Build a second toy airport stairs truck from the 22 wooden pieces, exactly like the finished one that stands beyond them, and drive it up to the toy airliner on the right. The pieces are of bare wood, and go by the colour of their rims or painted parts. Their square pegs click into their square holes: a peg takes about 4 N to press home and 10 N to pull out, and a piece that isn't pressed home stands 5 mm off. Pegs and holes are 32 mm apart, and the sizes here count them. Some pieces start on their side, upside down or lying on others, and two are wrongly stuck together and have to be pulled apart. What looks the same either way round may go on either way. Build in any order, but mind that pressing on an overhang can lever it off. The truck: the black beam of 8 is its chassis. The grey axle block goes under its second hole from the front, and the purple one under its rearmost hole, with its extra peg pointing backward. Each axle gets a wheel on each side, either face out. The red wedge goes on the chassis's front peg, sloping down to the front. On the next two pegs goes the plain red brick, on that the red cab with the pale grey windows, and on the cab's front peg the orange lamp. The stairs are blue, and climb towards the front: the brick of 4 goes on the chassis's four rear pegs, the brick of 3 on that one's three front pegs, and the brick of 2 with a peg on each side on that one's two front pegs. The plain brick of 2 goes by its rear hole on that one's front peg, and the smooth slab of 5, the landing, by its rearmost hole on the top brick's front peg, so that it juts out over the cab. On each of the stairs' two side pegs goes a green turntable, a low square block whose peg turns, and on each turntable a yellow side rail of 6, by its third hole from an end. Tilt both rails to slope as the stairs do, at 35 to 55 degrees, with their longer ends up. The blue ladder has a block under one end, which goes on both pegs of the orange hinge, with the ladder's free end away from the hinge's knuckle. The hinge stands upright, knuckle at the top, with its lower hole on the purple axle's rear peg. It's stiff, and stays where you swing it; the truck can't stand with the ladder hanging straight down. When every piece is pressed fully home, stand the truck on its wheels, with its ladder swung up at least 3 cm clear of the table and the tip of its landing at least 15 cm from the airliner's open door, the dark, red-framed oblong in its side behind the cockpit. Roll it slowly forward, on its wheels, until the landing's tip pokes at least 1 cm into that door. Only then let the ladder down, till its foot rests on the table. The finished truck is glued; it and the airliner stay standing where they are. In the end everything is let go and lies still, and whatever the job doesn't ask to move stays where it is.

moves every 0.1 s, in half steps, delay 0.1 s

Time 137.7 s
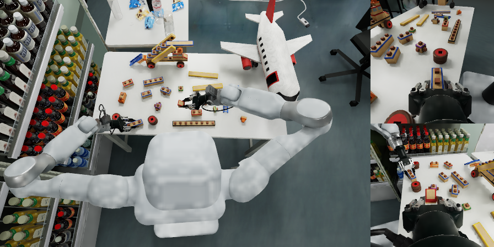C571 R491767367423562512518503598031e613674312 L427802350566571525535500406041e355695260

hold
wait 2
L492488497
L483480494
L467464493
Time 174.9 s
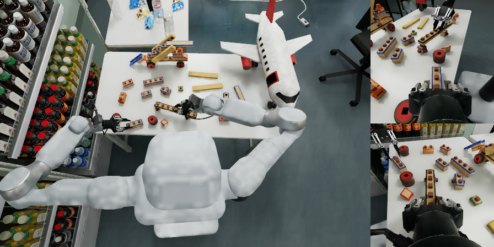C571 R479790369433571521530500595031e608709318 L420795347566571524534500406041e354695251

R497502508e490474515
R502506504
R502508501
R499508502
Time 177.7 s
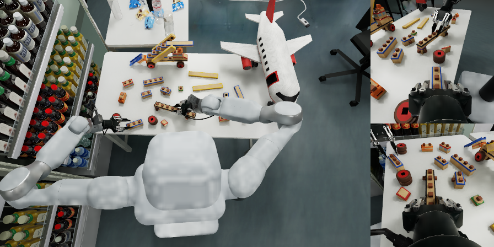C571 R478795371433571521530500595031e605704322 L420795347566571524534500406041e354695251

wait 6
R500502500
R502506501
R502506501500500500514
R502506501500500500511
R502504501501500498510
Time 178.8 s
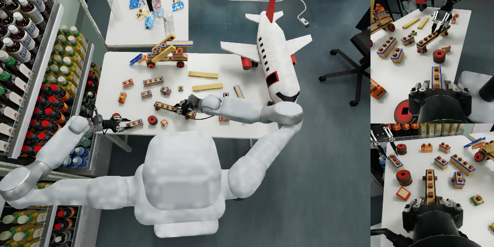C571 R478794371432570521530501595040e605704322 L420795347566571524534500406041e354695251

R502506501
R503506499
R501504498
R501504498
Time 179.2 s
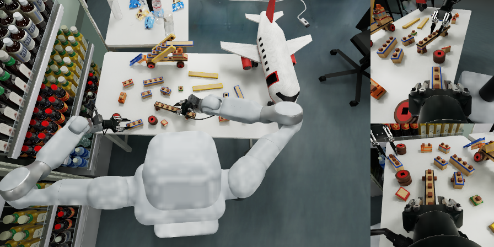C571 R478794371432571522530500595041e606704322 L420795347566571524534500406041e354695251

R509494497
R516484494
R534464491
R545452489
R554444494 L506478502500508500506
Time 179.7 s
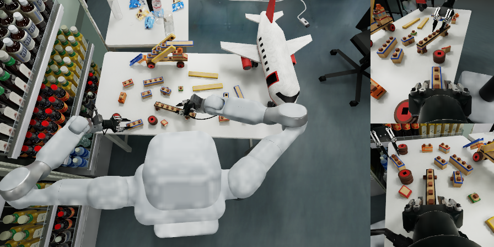C571 R485789369433571521530500595041e610701317 L420795347566571524534500406041e354695251

R554440497 L513458506500514500506
R550444504 L534462524503518499505
R544450509 L554478530503518499500
R541452510 L567484529501518498500
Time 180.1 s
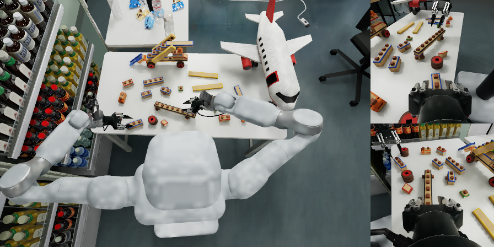C571 R495779369433571521530501595041e617695309 L427789350569570516523500403047e355694257

R528468508e513474480 L542490520500512500500
R510484506e503478495 L542494520500512500500
L551494524500514500500
L567490529501518498500
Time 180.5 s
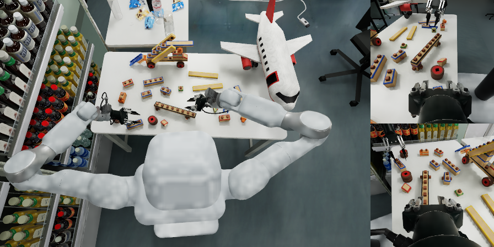C571 R498775370433571521530500595041e619691306 L436787353570570511515500401047e356693267

L542494520500512500500e511510543
L540496519500512500500e513512542
L553494525500514500500
Re497486505 L570490528500518500500
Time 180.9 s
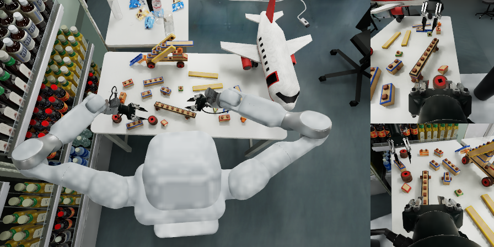C571 R498775370433571521530500595041e619691306 L448785358571570502503500400047e359694280

Re497484505 L542494520500512500500
L540498519500512500500
L551498524500514500500
L573492528500518500500
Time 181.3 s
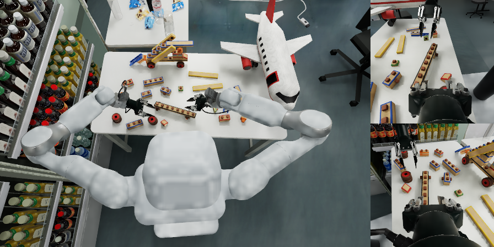C571 R498775370433571521530500595041e619689307 L459784362571570495492500400047e365694292

L542496520500512500500
L542498520500512500500e526516541
L551500524499514502500e537520550
Re496484507 L568496524500516500500
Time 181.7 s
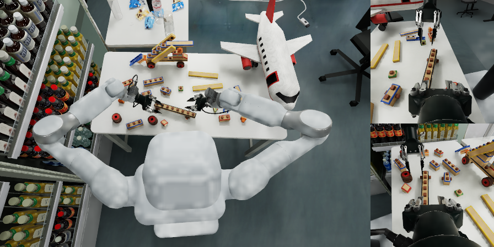C571 R498775370433571521530500595041e619689307 L468784366570570488483500401047e370695302

Re494484506 L544498521502510501500
L531508511500506500500
L528514504500506500500
L529514500500506500500
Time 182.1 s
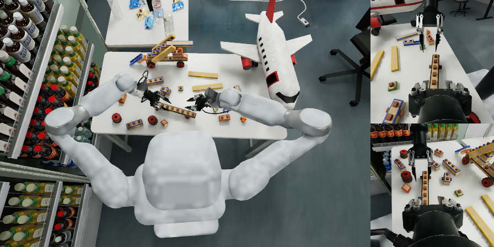C571 R498775370433571521530500595041e618688307 L477784369569571483476500403047e377696310

L522512502500506500500
L517510504
L512508503
L512508503500502500500
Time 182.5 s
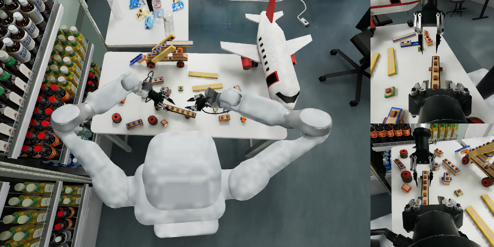C571 R498775370433571521530500595041e618687307 L482786369568570481473500404047e381698314

Re495486504 L513508501
Re495486504 L513506501500504500500
L511506502
L506504502
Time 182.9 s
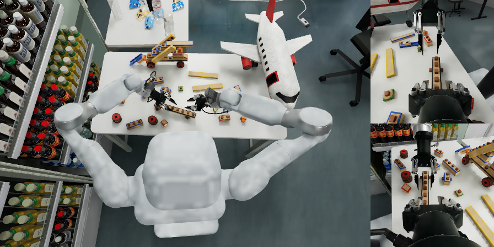C571 R498775370433571521530500595041e618686308 L484788369568570479471500404047e383699316

hold
hold
hold
hold
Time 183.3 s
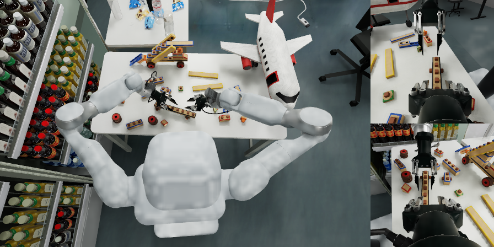C571 R498775370433571521530500595041e618686308 L485788369568570479471500404047e384699316

hold
hold
L512512496
L524526492
L521522490
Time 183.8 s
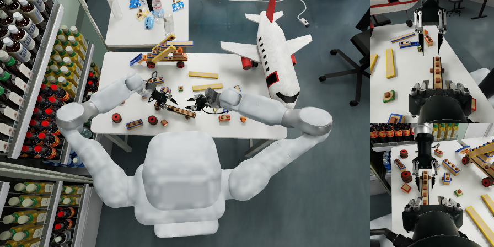C571 R498775370433571521530500595041e618685308 L487790369568570480471501404047e384700317

L516520489
L516520494
L516522489
L513518491
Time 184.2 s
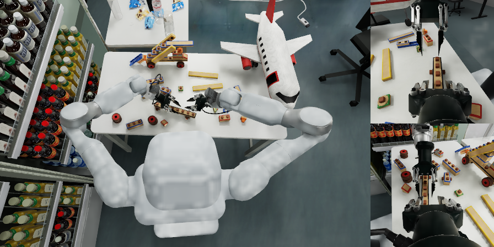C571 R498775370433571521530500595041e618685308 L490793368568570480471501404047e386702318

L510514495
L510514495
L508514495
L507514493
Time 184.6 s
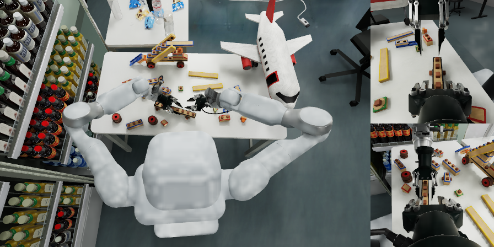C571 R498775370433571521530500595041e618685308 L493796367568570479471500404047e388703319

L506512494
L503508495499502502460
L502504497499502502460
L499502497499500502464
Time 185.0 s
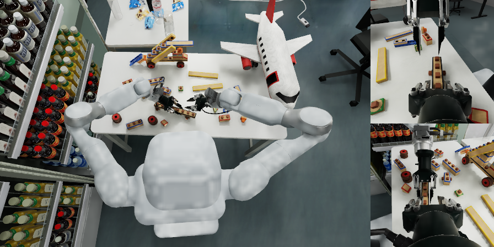C571 R498775370433571521530500595041e618685308 L494797366568570479470500405031e388704320

L498502499500500500470
L498502499500500500470
L498502499499500502470
hold
hold
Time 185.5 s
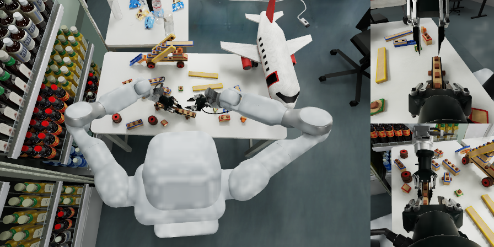C571 R498775370433571521530500595041e618685308 L494797366568571479470500405031e388704320

hold
hold
L498480499498496499490
L498458499494490498490
L480444509490480494490
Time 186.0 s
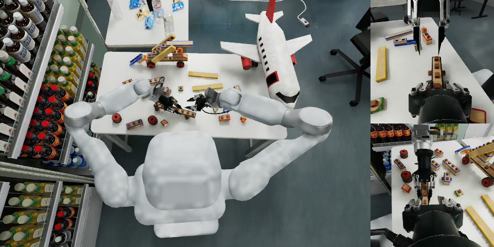C571 R498775370433571521530500595041e618685308 L493795366568570479474497404031e386703318

L464442519487474491490
L462462518490480494490
L461472520490482494490
L452474524487478491490
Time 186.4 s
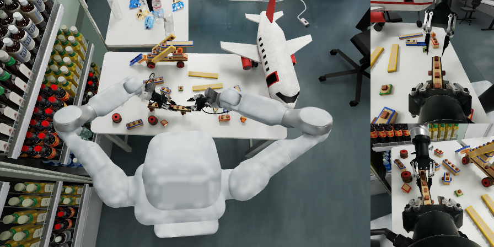C571 R498775370433571521530500595041e618685308 L486787368574566484488489401031e380701312

L447482528488478492490e469514466
L445484526488478492490e473518468
Re495488504 L444482528485476490490
Re495488504 L446486529487478491490
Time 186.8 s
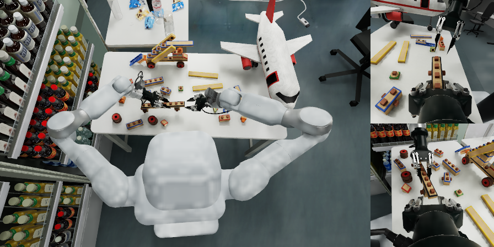C571 R498775370432571521530500595041e617685309 L474784373579560490504478402031e375703307

R475504487496508495526 L450486534487480491490
R449504472492516490526 L450480541485478490490
R442500460494510491518 L453482544488480492490
R443502463495508492505 L482482546488482492490
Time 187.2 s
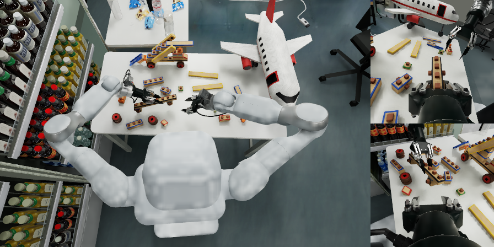C571 R492775368438574524538501593065e614684313 L465782379583556494514469406031e373704305

R440506464494512491500 L509480553485482490490
R430504457494512491500e434478562 L520478558485482490490
R456502472496506495500e450468541 L511484538493488493490e512518510
R460502474497506493500 L523486531493488493490e512520508
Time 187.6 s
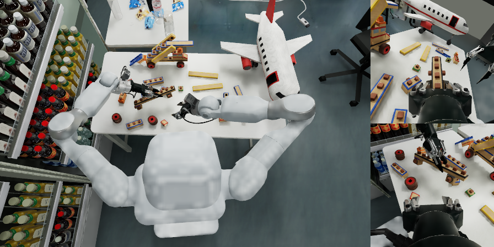C571 R479776360444579526545503589068e602683325 L465779389586551499524458412031e377707308

R454506475497514491500 L539486535488484490490
R432504458497512491500 L552482541484484488490
R458504473499508494500e436476537 L533486526491490492490
R459506476498508496500e431474534 L530488527491490492490
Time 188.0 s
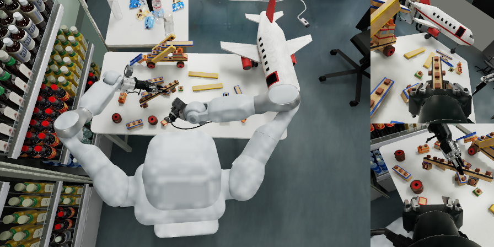C571 R469777355451582529553502584068e589681334 L473778395589546503529449419031e380710311

R456512479497514491500 L538484534487486491490
R445510474497512491500 L547484535488486490490
R458506485499508494500 L533484526491490492490
R472514496500508496500 L513494513496494495490
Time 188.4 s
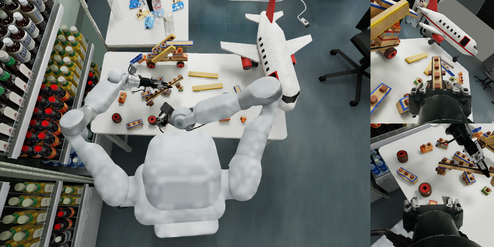C571 R461778350457585530560502580068e576679340 L479776400591542507533441426031e383712313

R479522503500508496500 L505492508
R481524504498506496500 L502494504
R487520506499506497500 L502492504e503484507
R490514508 L503492502e503482507
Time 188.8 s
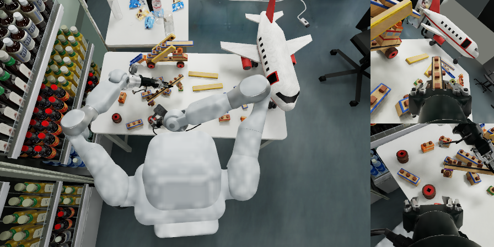C571 R456782350460586532563501578068e567681343 L480776401591540508533439428031e383712314

R493514503499504497500 L502494504
R494514506e487520506 L503494502
R492512505499504497500e488524504
R493512503
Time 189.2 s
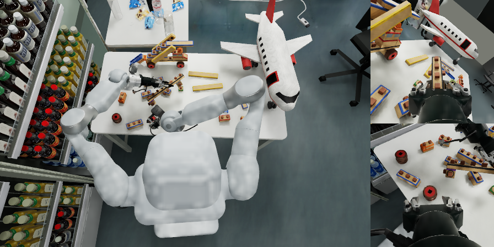C571 R454784350461586532565500576068e564684344 L480776401591540508533440428031e384711314

R495510504
R501506506
R504504505 Le503488507
R505502503 Le503488507
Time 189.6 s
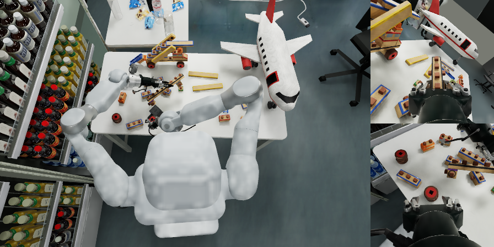C571 R452785350462587532565501576068e563686344 L480775401591540508533439428031e384710314

R505502503
R504502505
R504502505
R505502503
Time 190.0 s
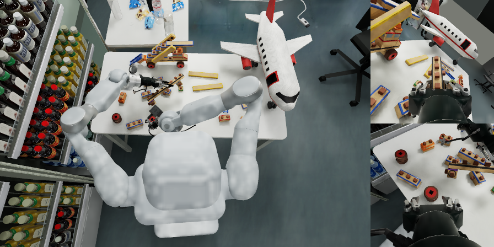C571 R452785350462587532565500576068e562686344 L480775401591540508533440428031e384709315

R503502502
hold
hold
hold
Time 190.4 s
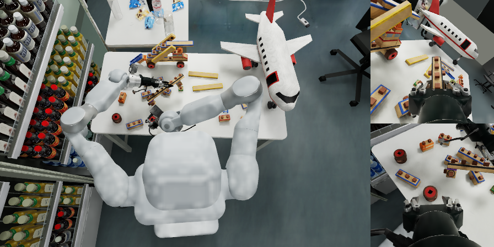C571 R453786350462587532565500576068e562687344 L480775401591540508533439428031e384709315

hold
R493516507501502498500
R487532513
R490528508
R493524507e496536502
R489524510e497542501
